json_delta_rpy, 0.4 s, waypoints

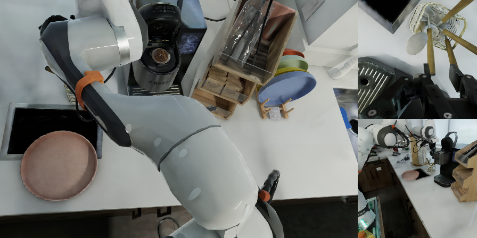R 751 233 208, 17 7 -98, 77 61 18, 33. Camera 300 201 864, 36 -27 -89, -10 -96 25

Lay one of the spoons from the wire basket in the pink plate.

{"arm": {"position": {"x": 10.6, "y": -11.2, "z": -12.9}, "rotation": {"roll": -2.2, "pitch": -0.1, "yaw": -1.8}}}
